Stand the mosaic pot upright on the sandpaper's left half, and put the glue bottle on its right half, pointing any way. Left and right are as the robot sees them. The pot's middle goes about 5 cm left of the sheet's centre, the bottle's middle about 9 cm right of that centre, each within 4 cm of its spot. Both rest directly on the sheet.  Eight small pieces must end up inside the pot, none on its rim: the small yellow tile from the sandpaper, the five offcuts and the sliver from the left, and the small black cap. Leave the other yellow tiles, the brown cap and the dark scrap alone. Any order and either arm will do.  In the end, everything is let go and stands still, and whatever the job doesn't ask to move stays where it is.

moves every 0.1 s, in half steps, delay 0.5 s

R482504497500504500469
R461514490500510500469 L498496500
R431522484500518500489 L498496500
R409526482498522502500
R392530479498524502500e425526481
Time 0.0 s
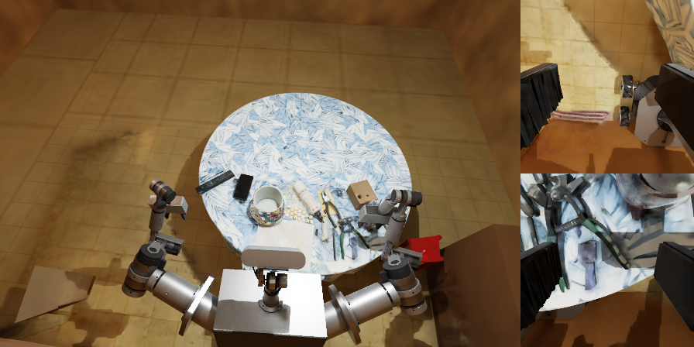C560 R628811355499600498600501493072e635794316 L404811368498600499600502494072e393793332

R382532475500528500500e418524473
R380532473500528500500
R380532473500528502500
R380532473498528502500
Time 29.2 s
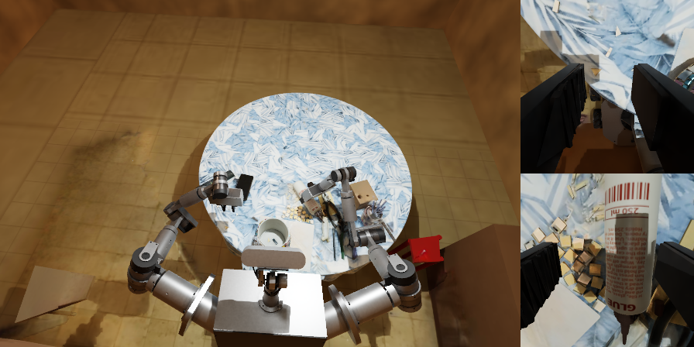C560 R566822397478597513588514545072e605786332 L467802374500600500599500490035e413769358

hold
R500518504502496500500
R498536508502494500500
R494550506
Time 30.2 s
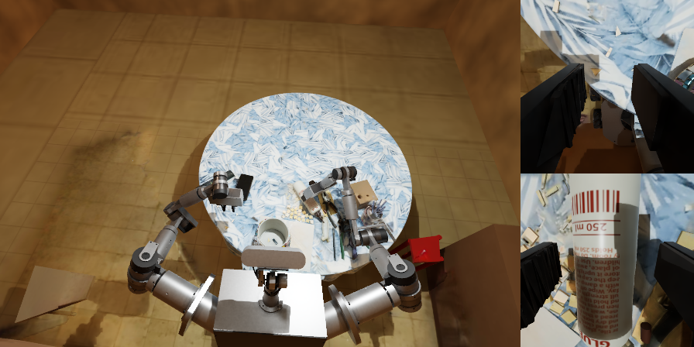C560 R567831402478597513587514547072e607787332 L467802374500600500599500490035e413769358

R500500500500500500492
R500500500500500500492
R500500500500500500492
R500480498
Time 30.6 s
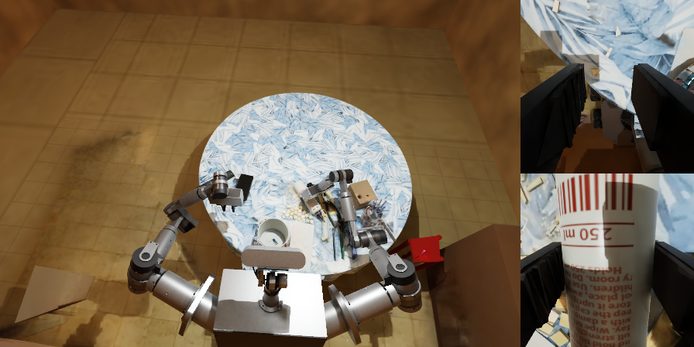C560 R566836402478597513587514547057e606788331 L467802374500600500599500490035e413769358

R500460498
R494448468500510500490
R488442437500522502490
R484468405502530502490
R481494383500538500490
R478502373500538500490
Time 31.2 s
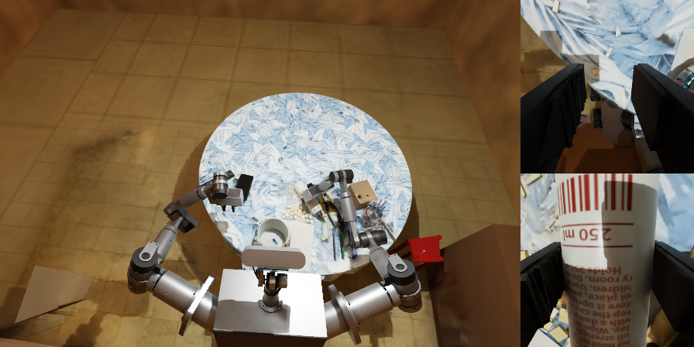C560 R566831400479597513588513546057e606789328 L467802374500600500599500490035e413769358

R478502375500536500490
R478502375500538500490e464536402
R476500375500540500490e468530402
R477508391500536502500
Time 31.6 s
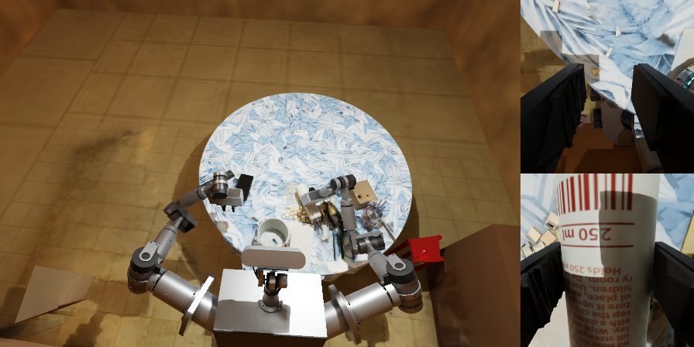C560 R563825383481597518595514526057e603794320 L467802374500600500599500490035e413769358

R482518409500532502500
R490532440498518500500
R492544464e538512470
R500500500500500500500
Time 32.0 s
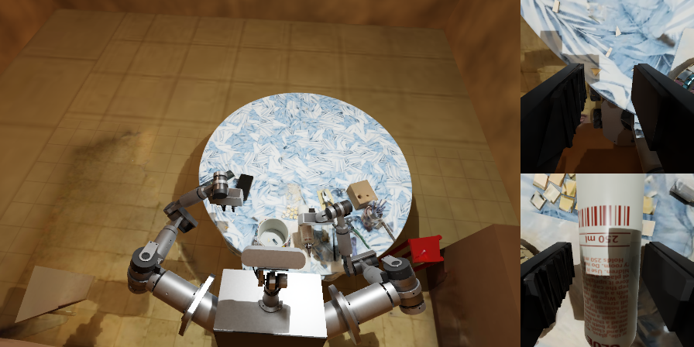C560 R558825354488596524599514494049e597803300 L467802374500600500599500490035e413769358

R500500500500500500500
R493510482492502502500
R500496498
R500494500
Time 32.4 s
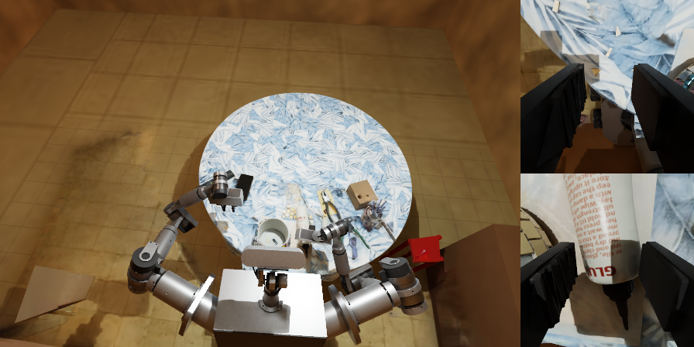C560 R557826349490595530598515484048e595806290 L467802374500600500599500490035e413769358

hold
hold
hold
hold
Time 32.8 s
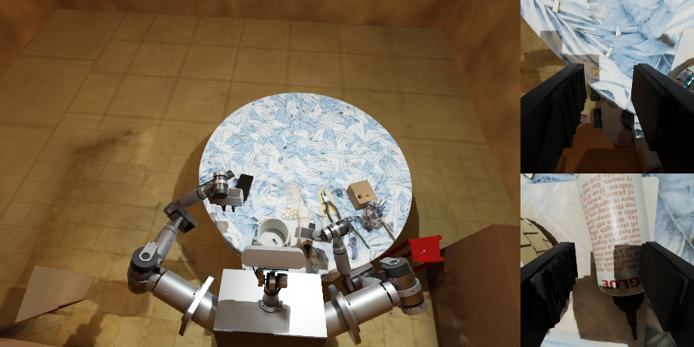C560 R557825348490595528597515483048e596806291 L467802374500600500599500490035e413769358

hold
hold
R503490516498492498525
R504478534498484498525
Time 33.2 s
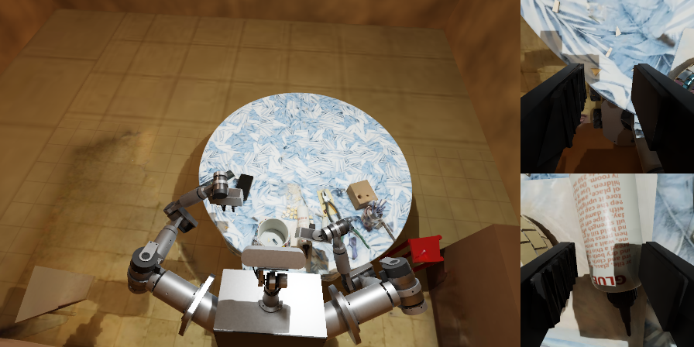C560 R557825347490596527597515483048e596805291 L467802374500600500599500490035e413769358

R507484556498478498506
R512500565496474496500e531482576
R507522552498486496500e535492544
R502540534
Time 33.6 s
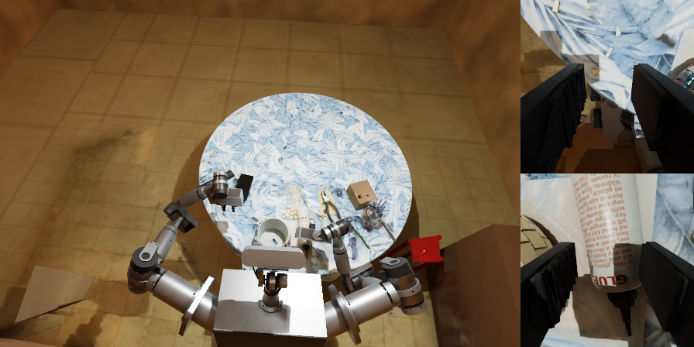C560 R557825347490596525598514485066e596805294 L467802374500600500599500490035e413769358

R497550514
R495552510
R494546506
R496538504
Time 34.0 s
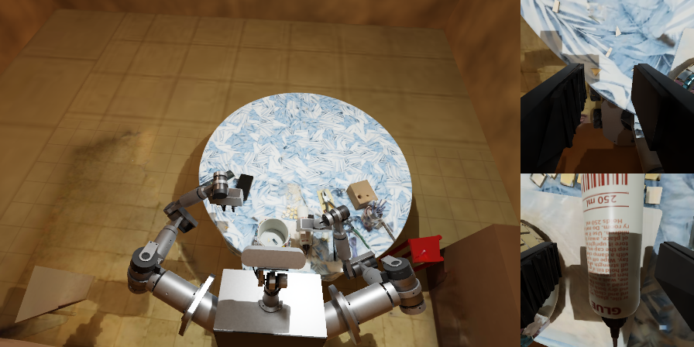C560 R559824360488597523599512499073e598803303 L467802374500600500599500490035e413769358

R500520502500500500470
R500504500500500500470
R500500500500500500485
R500500500500500500486
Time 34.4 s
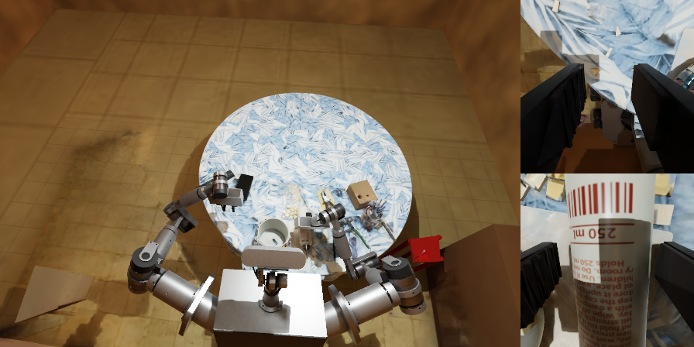C560 R557835363488597522599512499073e601804302 L467802374500600500599500490035e413769358

R500500500500500500486
hold
hold
hold
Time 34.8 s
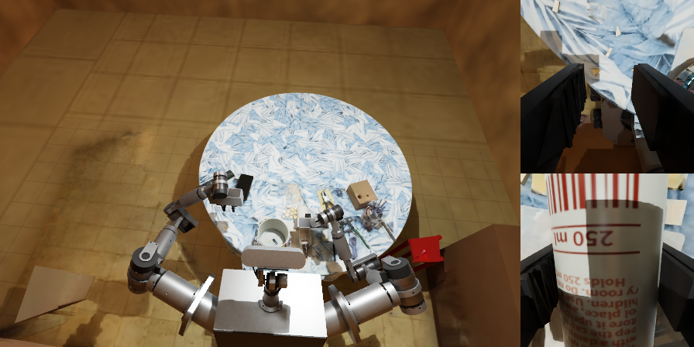C560 R557837362489597522599511499057e601804301 L467802374500600500599500490035e413769358

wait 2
R500482496
R500466492
R496474472500508502490
R495488450500516502490
R496496438498516502490
R494500438498514504490e508510461
R495508444498514502490e516510465
R497514450500512500490
R498520470500506500490
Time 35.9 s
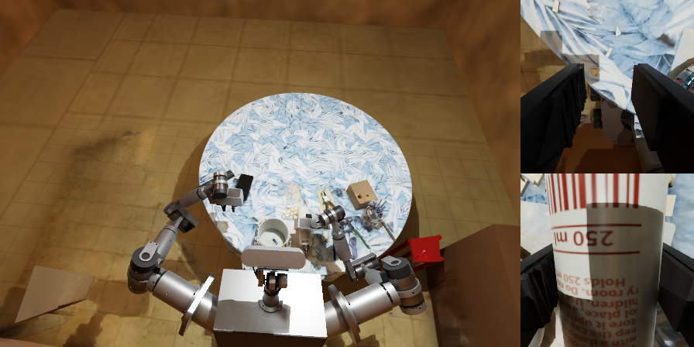C560 R557833357489597523599512494057e601805299 L467802374500600500599500490035e413769358

R499524488
R502518494e522504499
R502510496e521502509
R502504502
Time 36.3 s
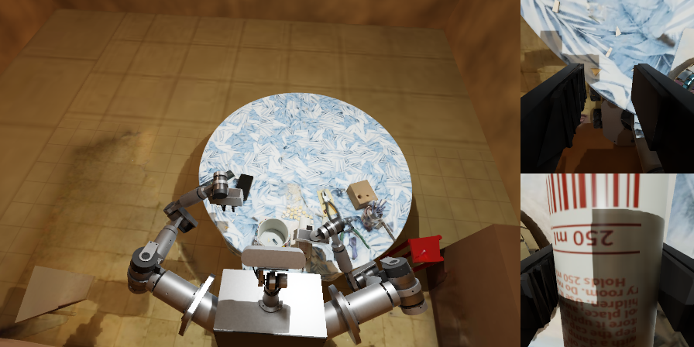C560 R556834345491597523598513483057e602807291 L467802374500600500599500490035e413769358

hold
hold
hold
R500500500500502500514 L491512509500504500500
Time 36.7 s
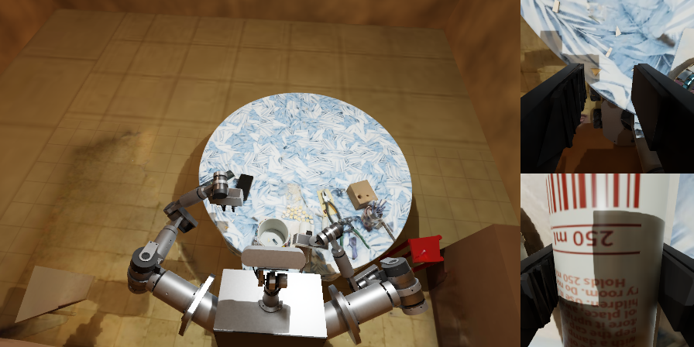C560 R555838342490597522598514483057e604808287 L467802374500600500599500490035e413769358

R500500500500502500514 L481526519500510500500
R502480496500500500505 L466546534500516500500
R504460492 L455560545500520500500
R511430489e491490549 L441574552500524502500
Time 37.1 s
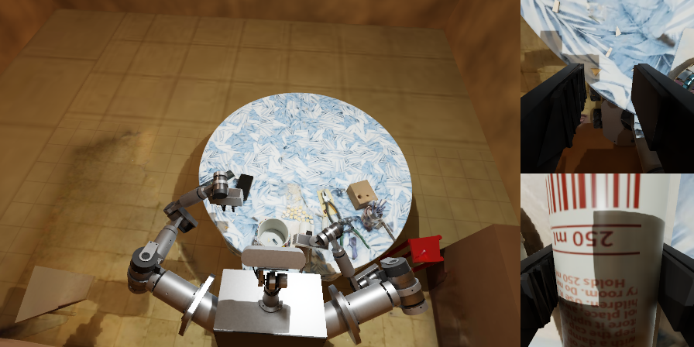C560 R555838342490597522598514483057e604808288 L467802374500600500599500490035e412769358

R521408489e486482569 L437580556500526502500
R557428523 L441582554498526502500
R589456551 L445582547498526502500
R595474554 L460576531500522502500
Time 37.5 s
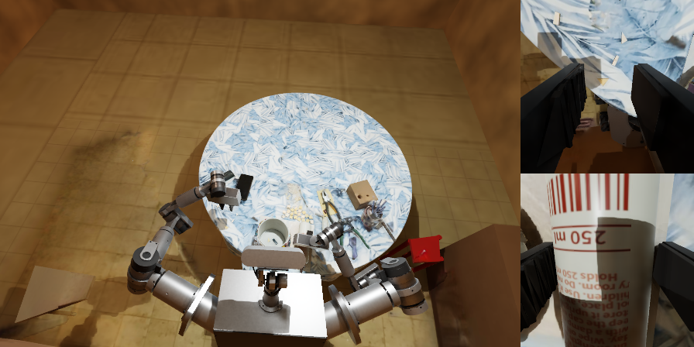C560 R556834342491597522597513482071e604807292 L462811380502600499597498477035e405771356

R585480549 L475572518500518502500
R560488534 L490554507500514502500
R539494522 L494536498500508502500e503518488
R519498509e525494509 L500518498
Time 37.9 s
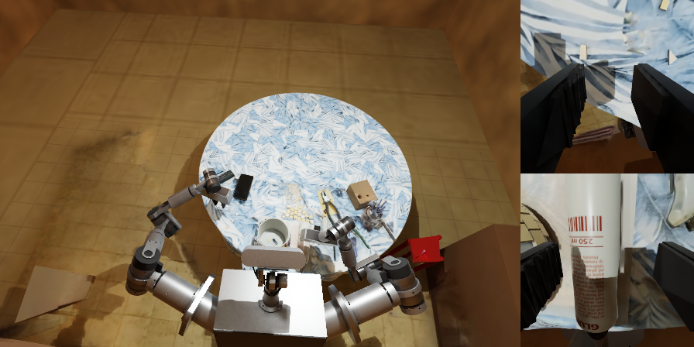C560 R567820345490597522597514483071e606804302 L451828392501600499590498457035e395772353

R506498502e516496507 L500506498
hold
hold
hold
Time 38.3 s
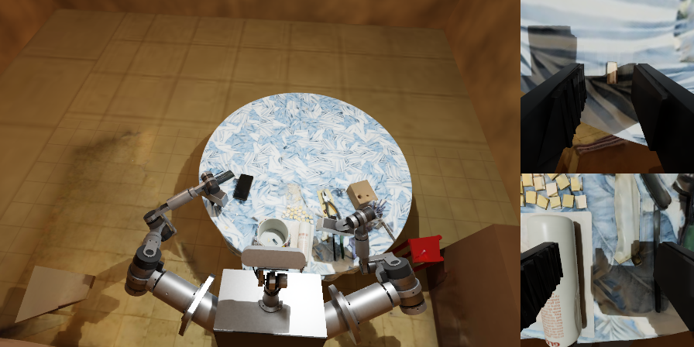C560 R580816353490597523597515482071e615802307 L447839394500600500585500448035e392775351

L502502502500498500491
L502504502498496500491
L502504502
L502502504500496498500
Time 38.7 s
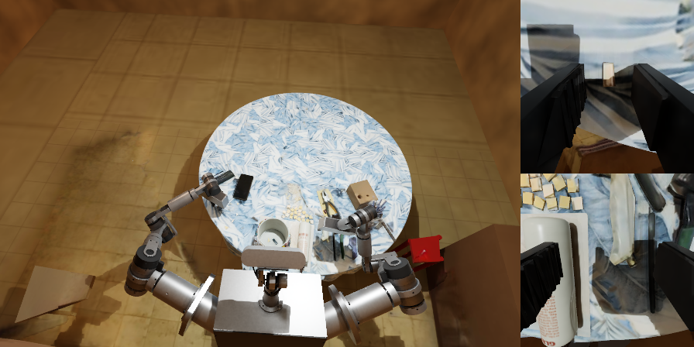C560 R581816352490597523597514482071e617802308 L447840394500600500585500447035e393776350

L502502502
L502504502500496500500
L500504502
L500504500
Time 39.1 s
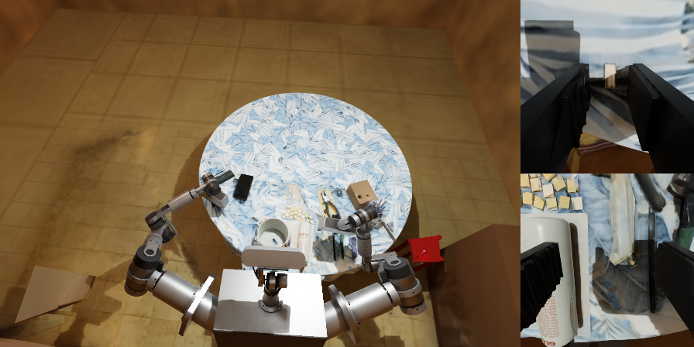C560 R581816352490597523597514482071e617802308 L447841394499600499586500449028e393776350

L500500500
L500500500
hold
hold
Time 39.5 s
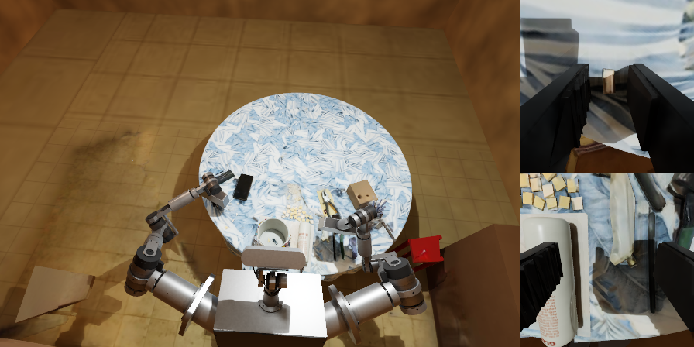C560 R581816352490597523597514482071e617802308 L448841395500600499587499451028e394776350

L500502500
L500504500
L500502500500500500479
L500502500500500500480
L500498498
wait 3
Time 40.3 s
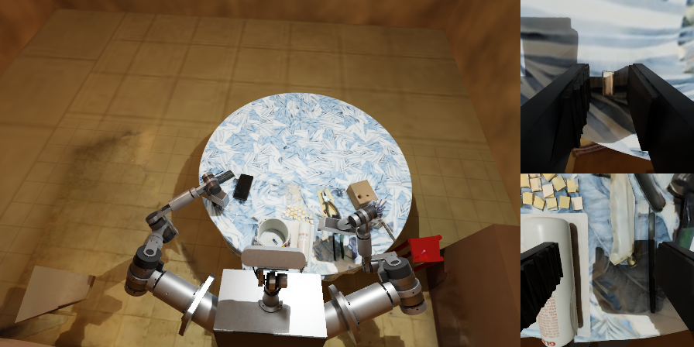C560 R581816352490597523597514482071e617802308 L447841396500600500588500452010e394776350

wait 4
L500480500
L502460498
L525436484
L544420471
L571422456
L587432443
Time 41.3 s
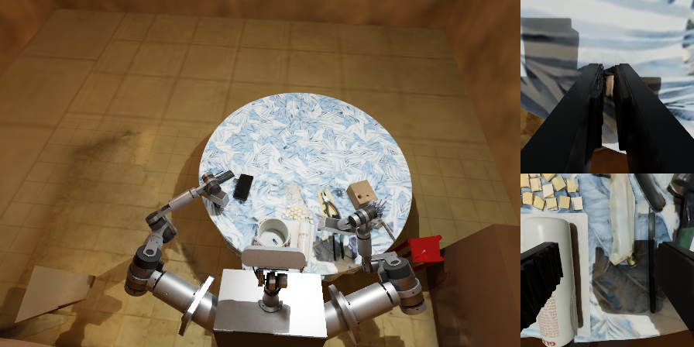C560 R581816352490597523597514482071e617802308 L447840394500600499587499451008e395775351

L592436436
L592436436
L592436436e596494504
L592436436e602490500
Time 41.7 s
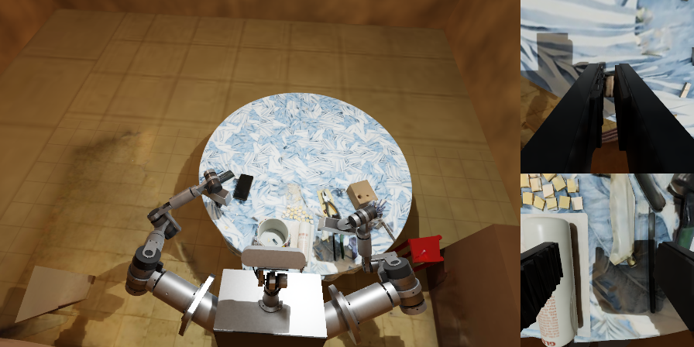C560 R581816352490597523597514482071e617802308 L455826389500600499588500452008e400773354

L598442434
L598448432
L600462428
L602474426
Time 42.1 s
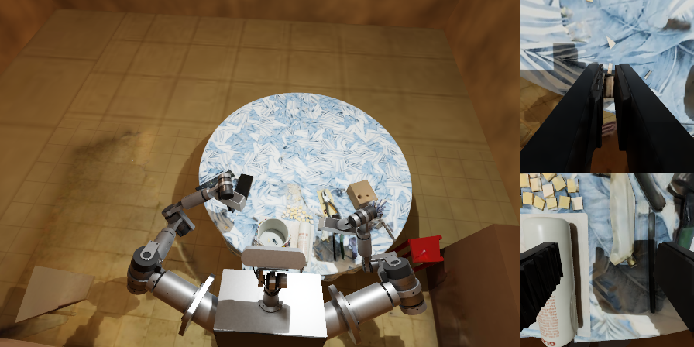C560 R581816352490597523597514482071e617802308 L474813374499600498587500451008e416771356

L602494426
L602508426
L575554445
L548594465e507520480
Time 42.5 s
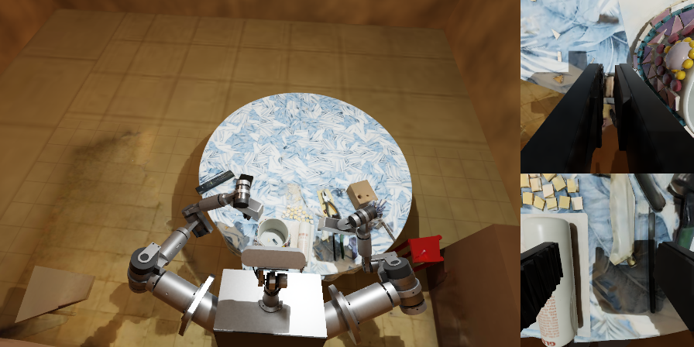C560 R581816352490597523597514482071e617802308 L495802360500600499588499452008e437768353

L515606483e481526491
L500598496
L496572500
L496546500
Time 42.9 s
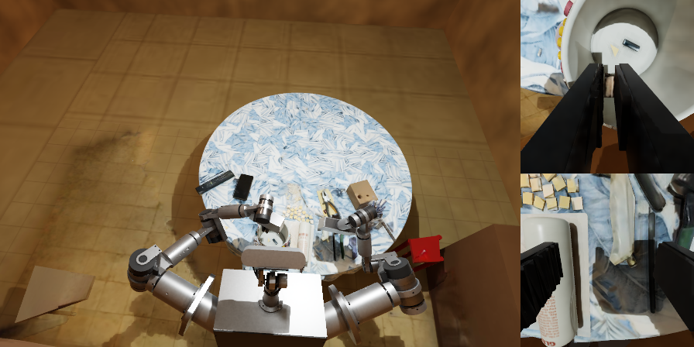C560 R581816352490597523597514482071e617802308 L515805345502600499587498451008e451766348

L498520500e492496506
L500504500e497490510
hold
hold
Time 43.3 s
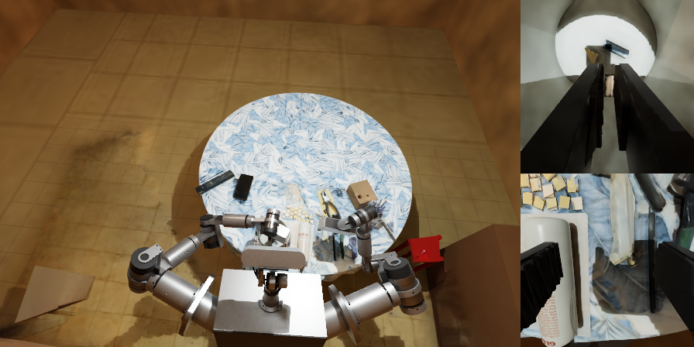C560 R581816352490597523597514482071e617802308 L517825343500600498587499451008e450771345

hold
L500500500500500500509
L500500500500500500509
L500480500
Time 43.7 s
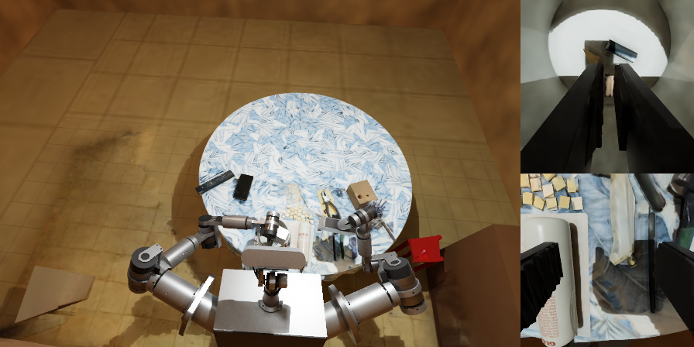C560 R581816352490597523597514482071e617802308 L516828344500600499587500451008e449772345

L500462500500498500500e505468520
L502432502502494500500e510452527
L500408504502494500500
L487398517500492500515
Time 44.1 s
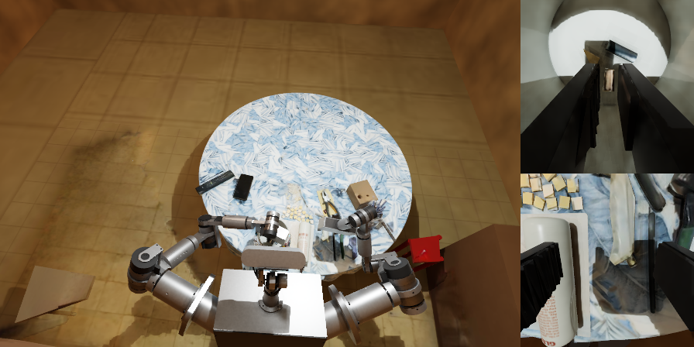C560 R581816352490597523597514482071e617802308 L517827344500600499587500451016e449770346

L470398530500490500515
L443434554502490498500
L422472573502492498500
L411500580500490500500
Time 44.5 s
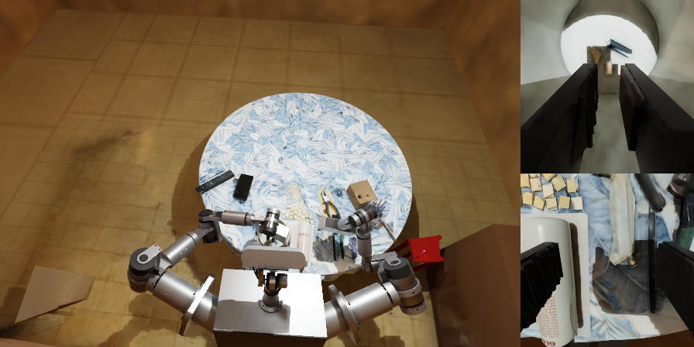C560 R581816352490597523597514482071e617802308 L516815344500600499589500454016e449764350

L411514580500490500500
L414538573500490500500
L418556569500490500500
L428576561498490502500
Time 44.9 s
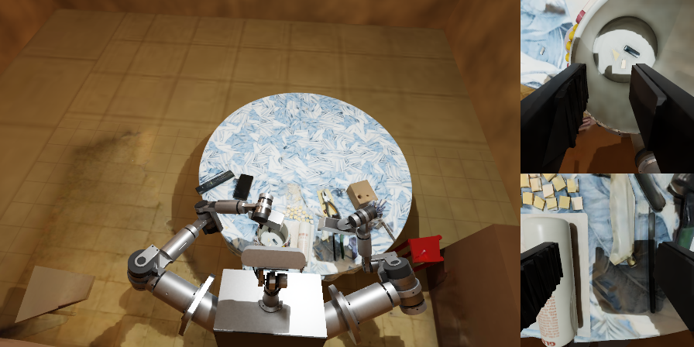C560 R581816352490597523597514482071e617802308 L505800354500600500592500460032e443759356

L435588552498490502500
L443594544500490502500
L446596541500490502500
L463586524498492500500
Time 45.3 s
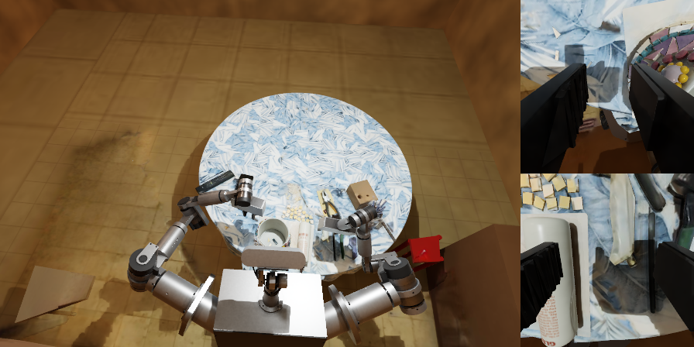C560 R581816352490597523597514482071e617802308 L487807370500600500594500466032e426763359

L477578513498494500500
L490556505
L494540500500496502500e503522484
L496520498e503516488
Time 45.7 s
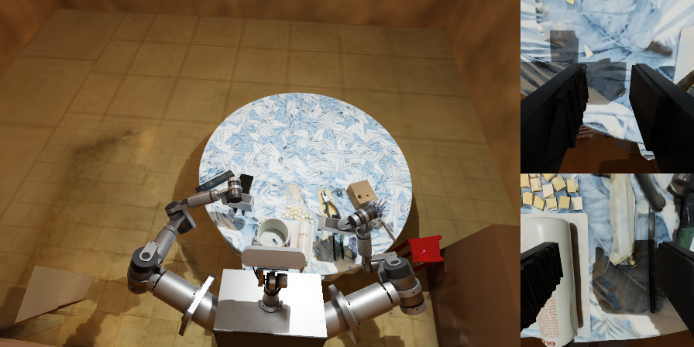C560 R581816352490597523597514482071e617802308 L476826380500600500596500472032e413770357

L502506496
hold
hold
hold
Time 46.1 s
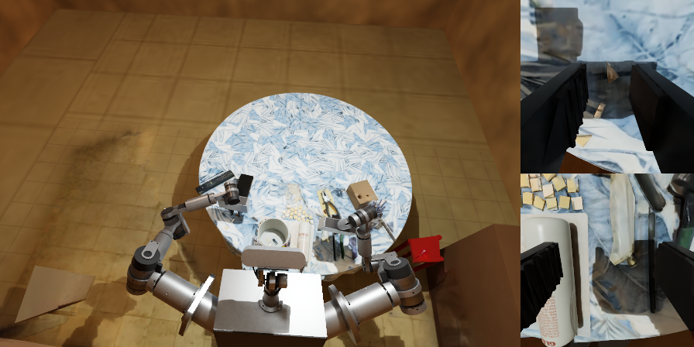C560 R581816352490597523597514482071e617802308 L473838382499600500597500476032e409774354

L504506500500496500500
L506512502500490498500
L504510500500492498500
L500508498
L500504500500500500476
L500502500500500500476
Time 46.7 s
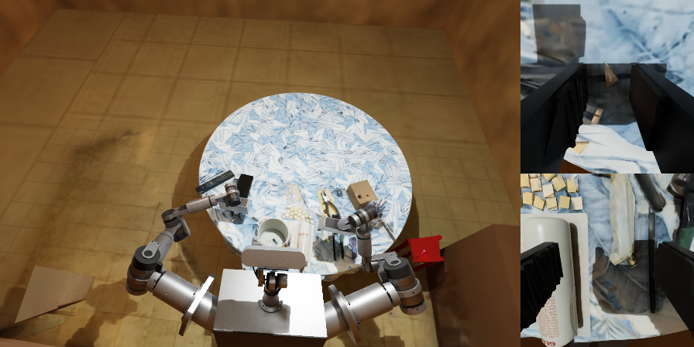C560 R581816352490597523597514482071e617802308 L473840382499600499597500477032e410776353

L502500500500500500493
hold
hold
hold
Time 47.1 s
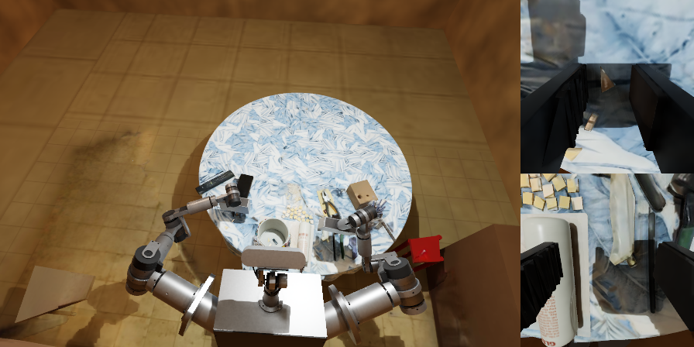C560 R581816352490597523597514482071e617802308 L473841382500600500598500481015e410777352

L500482500
L502462500
L511434491
L521414483
L540404471
L552400461
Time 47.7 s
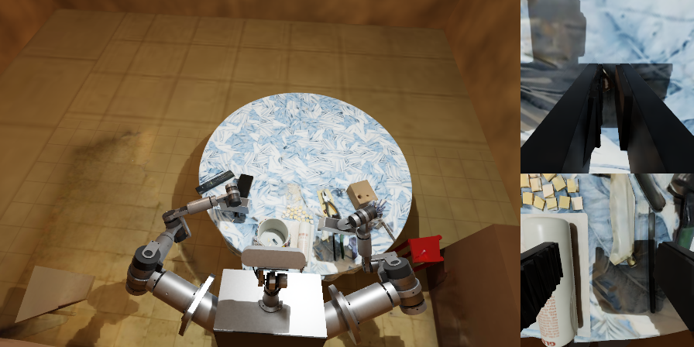C560 R581816352490597523597514482071e617802308 L473841382500600500598500481009e411776353

L561404452
L563408450e582472505
L573424441e592476494
L582440431500502500500
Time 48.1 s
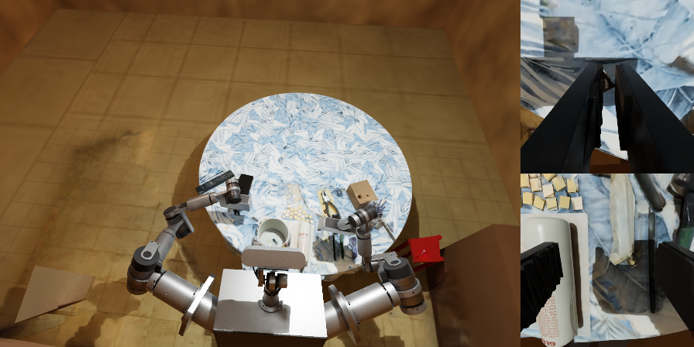C560 R581816352490597523597514482071e617802308 L477824379499600500598500482009e416771356

L588464425
L591482422
L589504422
L585522423
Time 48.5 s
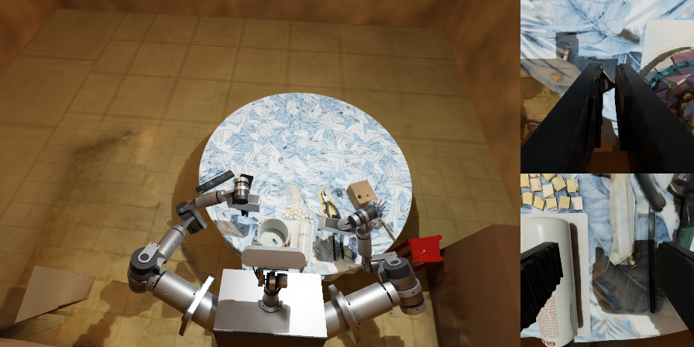C560 R581816352490597523597514482071e617802308 L490806368500600500598500482009e431766357

L557564446
L530598470e497528482
L507602488e480528495
L496590498
